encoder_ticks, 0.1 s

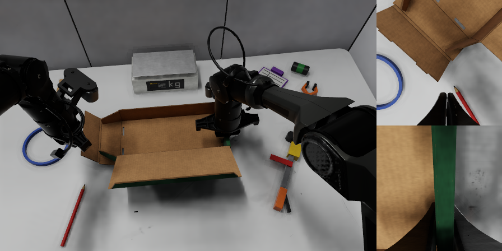R joints 23 127 -92 -4 58 26, 395 -140 21, 4 -4 -100, -1 -100 4, 8. L joints -12 103 -76 -2 64 29, 349 188 136, 6 -6 -100, -72 -70 0, 0. Camera 12 -8 677, 54 -6 -84, -10 -99 0
2310,3492,998,2005,2712,2349,8,1909,3215,1182,2023,2777,2381,0

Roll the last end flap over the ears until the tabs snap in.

2299,3520,954,2027,2750,2331,0,1909,3215,1182,2023,2777,2381,0
